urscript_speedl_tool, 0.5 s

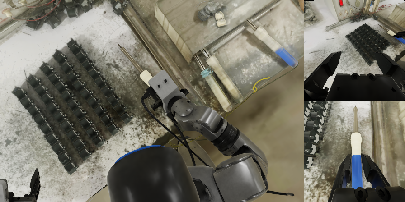R 13 946 189, -45 71 53, 77 0 64, 21. L -293 788 -30, 1 59 80, 100 -2 0, 82. Camera 967, 0 99 16, 100 0 0

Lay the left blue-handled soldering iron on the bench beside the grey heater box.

speedl(in_tool([0.000, 0.001, 0.000, 0.00, 0.00, 0.00]), a=5) # right
rq_move(255) # right
speedl(in_tool([0.000, 0.000, 0.000, 0.00, 0.00, 0.00]), a=5) # left
rq_move(0) # left
